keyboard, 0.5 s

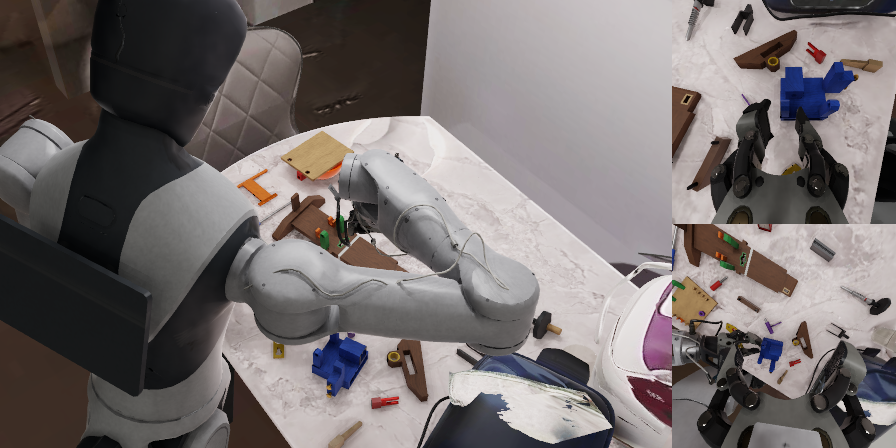R 92 1152 1072, 13 93 35, 97 -4 -24, 121. L -18 1331 1006, 76 50 -41, -48 0 -88, 31. Camera 1398, 0 72 69, 100 0 0

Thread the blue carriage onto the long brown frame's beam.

L> d10 f8 s7 x1
